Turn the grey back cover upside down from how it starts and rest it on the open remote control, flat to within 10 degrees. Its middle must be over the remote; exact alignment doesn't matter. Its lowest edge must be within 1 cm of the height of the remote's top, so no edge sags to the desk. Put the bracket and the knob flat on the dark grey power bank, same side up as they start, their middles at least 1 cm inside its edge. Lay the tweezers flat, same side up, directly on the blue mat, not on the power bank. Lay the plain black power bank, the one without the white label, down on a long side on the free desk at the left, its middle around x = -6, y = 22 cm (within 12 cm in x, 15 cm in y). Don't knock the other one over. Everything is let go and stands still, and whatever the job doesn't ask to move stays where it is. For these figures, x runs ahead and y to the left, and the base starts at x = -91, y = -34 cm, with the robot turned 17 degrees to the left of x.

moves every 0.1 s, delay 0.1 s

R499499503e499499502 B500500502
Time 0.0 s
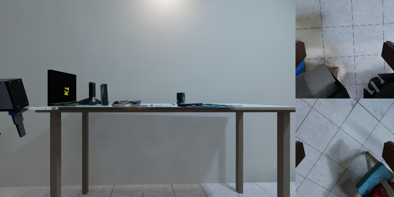C500 R637529306500595530578482560074e690514253 L394530359502595531600499496074e365537331 E500500

R497497510498499500500e495495506
R495496519496497501500e491491513
R492495529495496502500e487489520
R490495539494496502500e482486526
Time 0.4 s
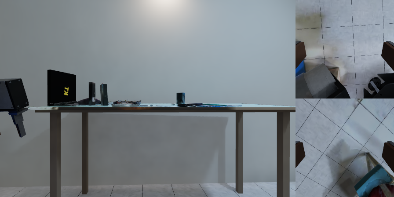C500 R635528312497597526576485563074e687511258 L394530359502595531600499496074e365537331 E500500

R489497547493496501500e477485532
R489501555493495501500e473486538
R488507561493495501500e470489543
R488513564493496501500e467492546
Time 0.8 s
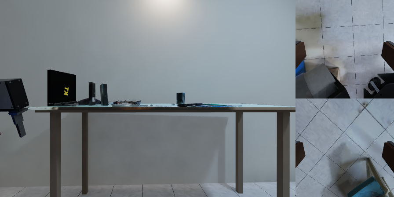C500 R631527334493598516571494570074e677506273 L394530359502595531600499496074e365537331 E500500

R489520567494496500500e464497549
R490526567494495499500e462502551
R490531565495495499500e460507550
R491535562496495498500e459511548
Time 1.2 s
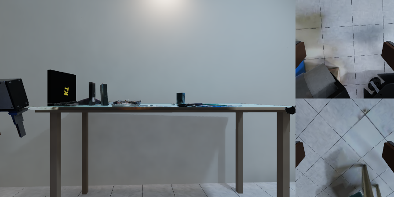C500 R626536364492599507566500575074e661505294 L394530359502595531600499496074e365537331 E500500

R493538556496495498500e459515545
R493539551497495497500e461519542
R494538544498495496500e464521537
R494536536498495497500e467521531
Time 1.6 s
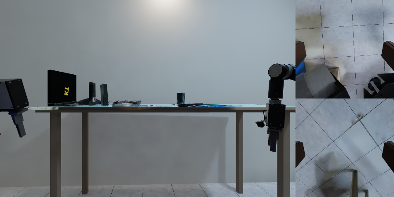C500 R623552388496600502560501580074e644512313 L394530359502595531600499496074e365537331 E500500

R495532529499496498500e471519525
R496526522499497498500e477516519
R498519515499497498500e481513514
R498512509e490508508
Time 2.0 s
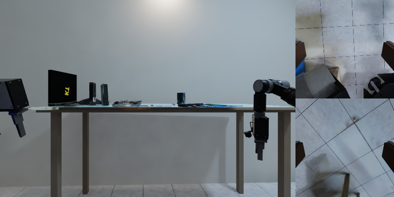C500 R622565400499600500555500584074e632519323 L394530359502595531600499496074e365537331 E500500

R499504503e496503503
hold
hold
hold
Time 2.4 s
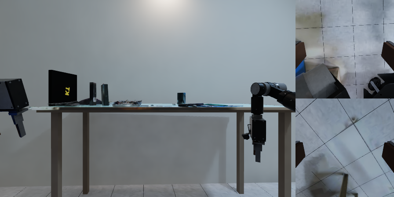C500 R621567402499600500554500584074e630521324 L394530359502595531600499496074e365537331 E500500

hold
R500494500500500499460 L500495500
R500488500500500499460 L500489500
R499487500500500500480 L500487500e490483489
R499487500500500500493 L500488500e487482487
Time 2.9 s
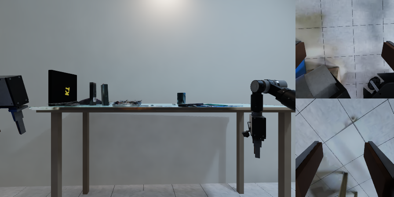C500 R622563402500600500554500584037e625521325 L394527359502595531600499496074e365534330 E500500

R499490500 L498490499
R498490501 L499490500
R500487501 L500488500
R500487501 L500488500e486481495
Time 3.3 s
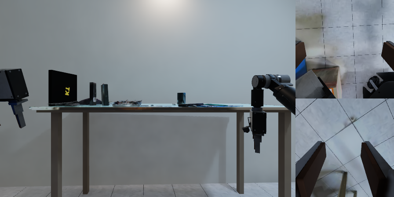C500 R621558401500600501554499584033e616522327 L394523359502595531600499496074e362528326 E500500

R500484500 L500486500e484478493
R500487500 L497487500
R500488500 L500489500
R500486499 L500489500
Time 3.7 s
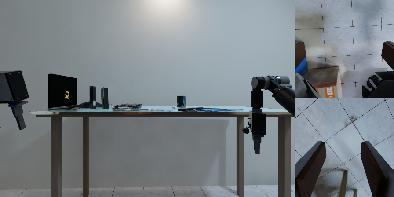C500 R622555407500600500553500585033e617519333 L395520362502595531600499497074e359524328 E500500

R500484499 L500486500e492482494
R500485499 L500487500e491481493
R500486499 L498488500
R500487499 L500488500
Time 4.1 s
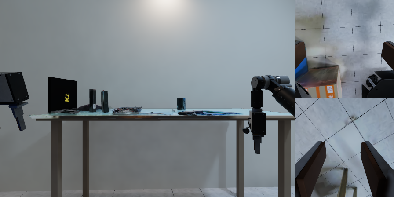C500 R616557408500600500554500584033e611521334 L389523365502595531600499497074e352525329 E500500

R500486499 L500487500
R500485499 L500487500
R500485498 L500487500e494483495
R500486499 L500488500e493484494
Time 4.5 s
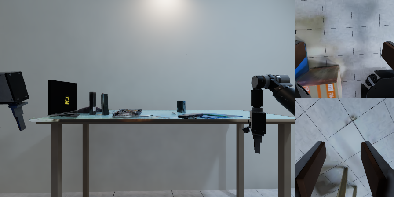C500 R615553405500600500553500585033e610517332 L388520361502595531600499498074e350522324 E500500

R500487500 L499489500
R499485499 L500487500
R500485499 L500487500
R500485499 L500487500
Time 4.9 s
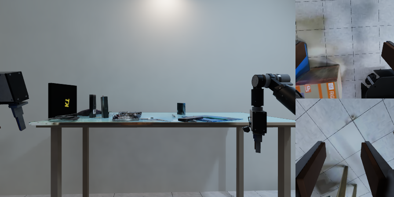C500 R619554403500600500554500584033e614519330 L392522361502595531600499497074e353523324 E500500

R500486499 L500488500
R500486499 L500489500
R500486498 L500488500e495484495
R500485498 L500487500e495483495
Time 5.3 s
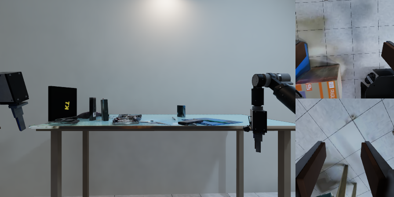C500 R621555402500600500554500584033e615520329 L394523361502595531600499496074e354524324 E500500

R500485499 L499487500
R500486499 L500487500
R500487499 L500488500
R500486500 L500488500
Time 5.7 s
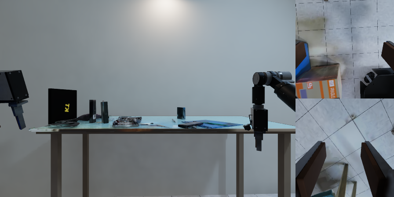C500 R617555402500600500554500584033e611521329 L390524360502595531600499497074e349524322 E500500

R500484499 L500487500
R500485499 L500487500
R500486499 L500488500
R500486499 L500488500
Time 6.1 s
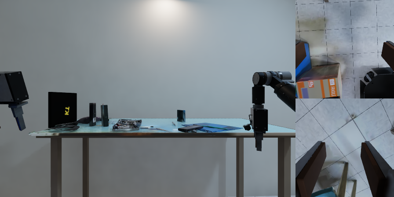C500 R615553406500600500553500585033e610518334 L389522363502595531600499497074e348523325 E500500

R500486499 L500488500
R500485499 L500487500
R500485499 L500487500
R500486499 L500488500e496485496
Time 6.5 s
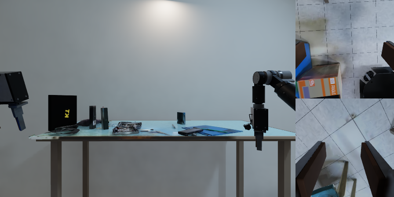C501 R620554400500600500554500584033e615520328 L393525361502595531600499496074e352525322 E500500

R500486499 L500488500e496485496
R500486499 L499487500
R500485499 L500487500
R500485499 L500487500
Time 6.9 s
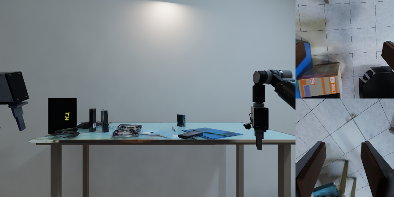C500 R619549399500600500554500584033e614515327 L392520360502595531600499496074e350520321 E500500

R500486499 L500488500
R500486499 L500488500
R500486498 L500488500
R500485498 L500487500
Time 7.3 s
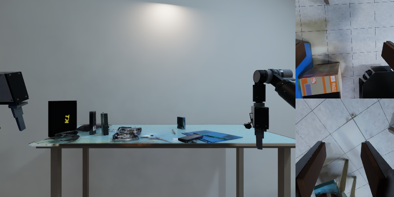C500 R620552399500600500554500584033e615519328 L393524359502595531600499497074e351524320 E500500

R500485500e502483499 L500488500
R500486500 L500488501
R500486499 L500488501
R500486499 L500488500
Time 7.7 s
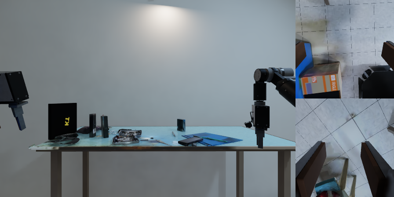C500 R619550401500600500553500585033e614517329 L392523360502595531600499498074e351523320 E500500

R500484499 L500486500
R500485499 L500487500
R500486499 L500488500
R500492499 L500494500
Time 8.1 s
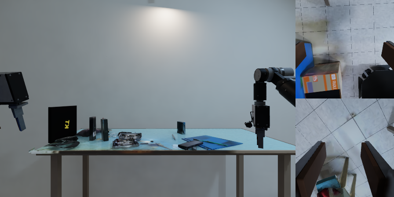C500 R621550397500600500554500584033e616517326 L394523359502595531600499497074e352523320 E500500

R500498499
R500500500
hold
hold
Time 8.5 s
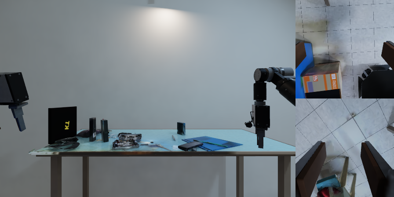C500 R621550397500600500554500584033e616517326 L394524359502595531600499497074e352523320 E500500

hold
B505499506
B509499512
B514498517
B517497519
B519497521
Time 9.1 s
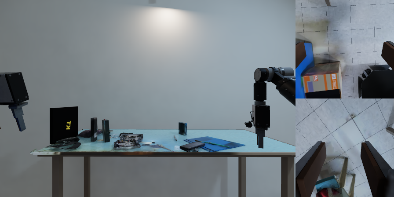C500 R620550398500600500554500584033e616517327 L393524359502595531600499497074e351523319 E500500

B519497522
B519497522
B519497522
B519496522
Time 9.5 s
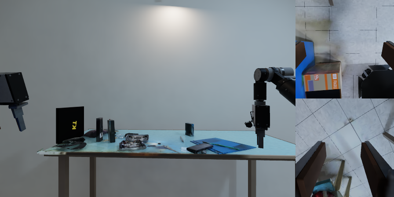C500 R619553400500600500554500584033e614520329 L392527362502595531600499497074e350527323 E500500

B519496522
B519496522
B519496522
B519496522
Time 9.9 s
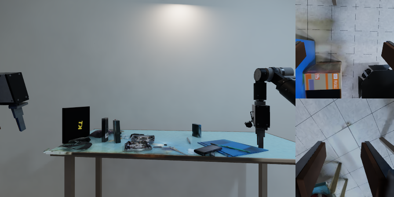C500 R617552399500600500553500585033e613519327 L391526359502595531600499497074e349525319 E500500

B519496522
B519496522
B519497522
B519497522
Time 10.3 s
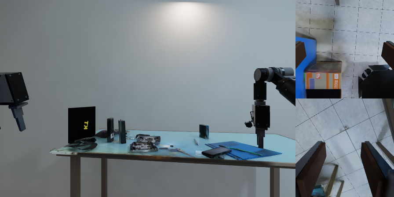C500 R623553396500600500553500585033e619520325 L396527356502595531600499497074e354526317 E500500

B519497522
B519497522
B519497522
B519497522
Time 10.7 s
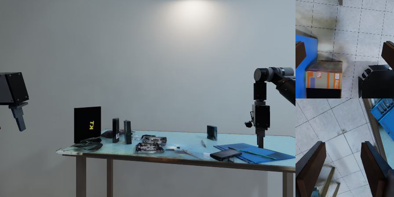C500 R621552400500600500553500585033e618519329 L395526359502595531600499498074e353525320 E500500

B519497522
B520497522
B520497522
B520497522
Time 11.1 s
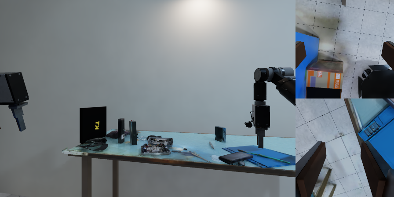C500 R615555402500600500553500585033e611522331 L389529362502595531600499498074e347528322 E500500

B519497522
B519498522
B519498522
B519498522
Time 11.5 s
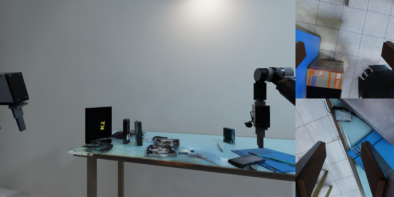C500 R619550398500600500554500584033e614517327 L392524360502595531600499497074e350524321 E500500

B520498522
B520498522
B520498522
B520499522
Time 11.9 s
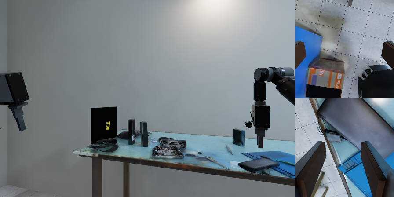C500 R619550399500600500553500585033e615517328 L392524360502595531600499497074e350523320 E500500

B519499523
B519499522
B519498522
B519498522
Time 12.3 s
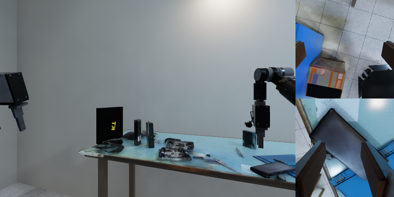C500 R618551401500600500553500585033e614518330 L392525361502595531600499497074e350525322 E500500

B520498522
B520498522
B520498522
B520498522
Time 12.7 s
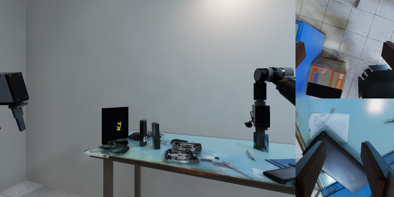C500 R619551400500600500553500585033e615518328 L393525360502595531600499497074e351524320 E500500

B519498522
B519498522
B519498522
B519498522
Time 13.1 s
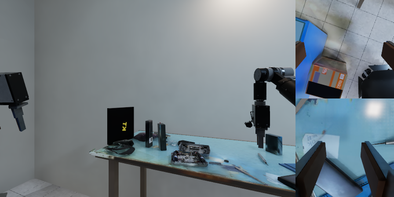C500 R619546402500600500553500585033e614513331 L392520363502595531600499497074e350519323 E500500

B520498522
B520498522
B520498522
B520498522
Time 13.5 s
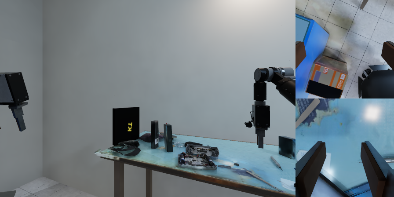C500 R619550400500600500553500585033e615517329 L393524359502595531600499498074e351523320 E500500

B519498523
B519498522
B519498522
B520498522
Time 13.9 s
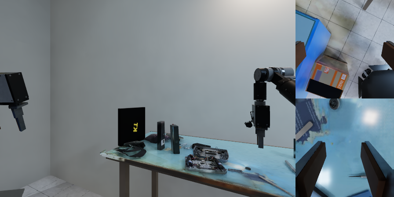C500 R620550402500600500553500585033e616517331 L393524363502595531600499497074e351523323 E500500

B520498522
B520498522
B520498523
B520498522
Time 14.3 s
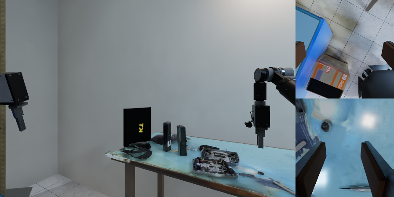C500 R619550401500600500553500585033e615517330 L392524361502595531600499498074e351524321 E500500

B515498517
B510499511
B505500506
hold
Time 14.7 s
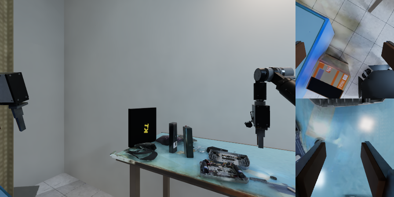C500 R621550398500600500553500585033e618517326 L395524357502595531600499498074e353523317 E500500

hold
hold
hold
hold
E320608
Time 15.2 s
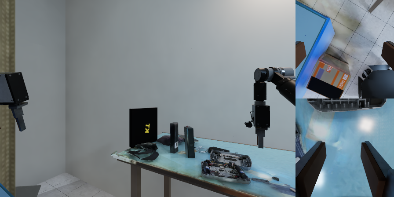C500 R615548398500600500553500585033e611515327 L388522358502595531600499498074e347521318 E496503

E320608
E366561
E437514
E486501
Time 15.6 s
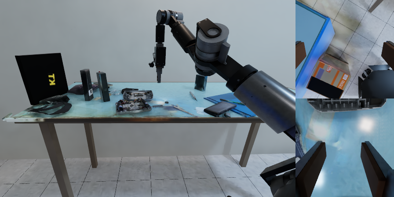C522 R517549432500600500498500600033e553516370 L350523275485595527585499552074e336523219 E467522

hold
hold
Re503498501
R502501501500498499500e508496503
R505504503501497498500e515494504
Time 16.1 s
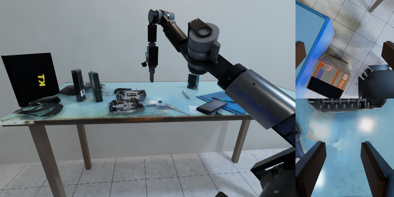C522 R508549432500600500493500600033e548515373 L348523267483595526583499556074e337523211 E464522

R507507504501497498500e525490506
R510507501500496499500e526491506
R509509498500495499500e531492507
R509511495500494500500e535493508
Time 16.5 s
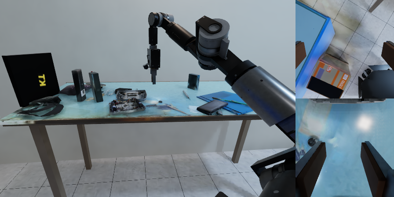C522 R511553433503600501487499599033e559512375 L348523267483595526583499556074e337523211 E464522

R509513490499494501500e538493508
R511514487499494500500e539494506
R510514483499493501500e537495504
R510514480499494501500e537495503
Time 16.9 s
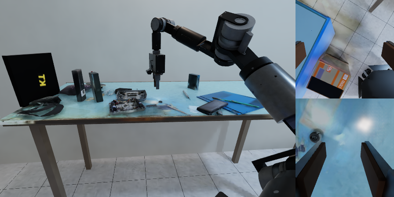C522 R515559429502600501477499597033e574509378 L348523267483595526583499556074e337523211 E464522

R511513480499495501500e533497502
R509511481499495502500e528498501
R507508485499497501500e521499501
R504505490e511500501
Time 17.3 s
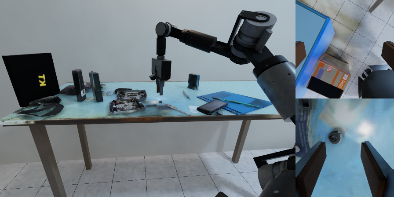C522 R519564421500600501469499595033e588508379 L348523267483595526583499556074e337523211 E464522

R501503496e505500500
R501501498
R501501498
hold
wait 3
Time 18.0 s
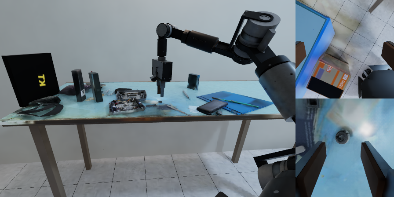C522 R519565420500600500469500595033e590508380 L348523267483595526583499556074e337523211 E464522

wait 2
R500506500499499501500
R500511499
R501513499
R500510499
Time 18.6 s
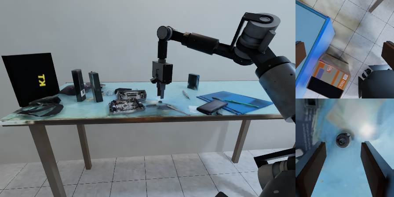C522 R519568419499600500468500595033e591509381 L348523267483595526583499556074e337523211 E464522

R500508500
R501509500
R501508500
R500506500
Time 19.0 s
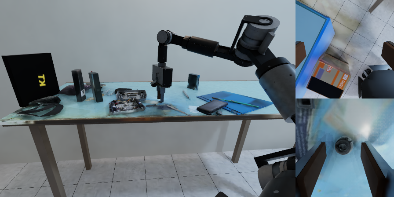C522 R519572419499600499468500595033e593511381 L348523267483595526583499556074e337523211 E464522

R500506500
R500505500
R500503500
R500501500500500500480
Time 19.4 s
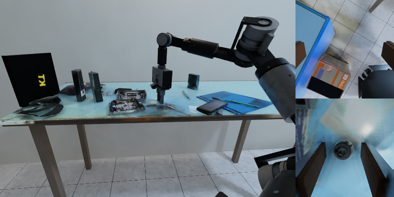C522 R519574419499600499468500595033e593511382 L348523267483595526583499556074e337523211 E464522

R500500500500500500480
R501500500500500500492
R501500500500500500495
R500500500500500500495
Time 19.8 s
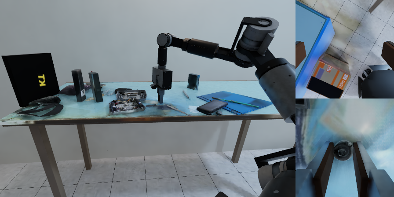C522 R519574419499600499468500595018e593511382 L348523267483595526583499556074e337523211 E464522

R500500500500500500495
R500497500500500500505
R500494500
R500490500
R499486500
R499485500
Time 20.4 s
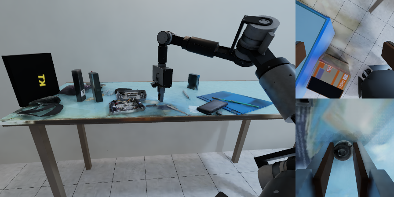C522 R520571419500600499468501595018e592511381 L348523267483595526583499556074e337523211 E464522

R499487500
R499493500
hold
hold
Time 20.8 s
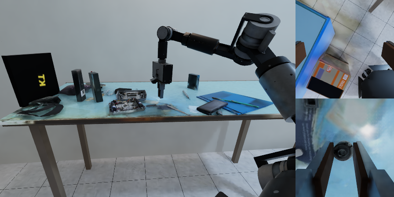C522 R519567419500600499468500595018e592509380 L348523267483595526583499556074e337523210 E464522

hold
R517494500501502499500e514496497
R561481499502507498500e551489488
R606473493503513499500e591490475
R626480480502515500500e612502465
